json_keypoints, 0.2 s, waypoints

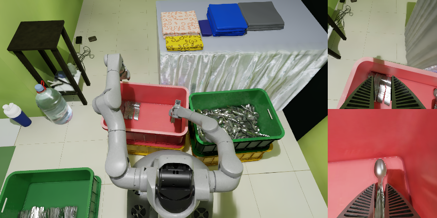R 688 -25 38, 50 3 -87, -12 -99 -11, 22. L 749 346 382, 44 7 -89, 16 -99 1, 39. Camera -197 41 1481, 54 1 -84, 3 -100 1
{"right": {"points": [627.9, -29.1, 142.0, 690.4, -4.2, 40.4, 685.5, -45.7, 35.9]}, "left": {"points": [695.4, 337.9, 489.2, 753.5, 316.9, 382.3, 743.8, 374.8, 381.8]}}

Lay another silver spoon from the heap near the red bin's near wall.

{"right": {"points": [626.6, -27.8, 140.8, 689.2, -2.4, 39.2, 684.1, -45.1, 34.6]}, "left": {"points": [695.4, 338.2, 489.3, 753.5, 317.3, 382.3, 743.9, 375.0, 381.8]}}
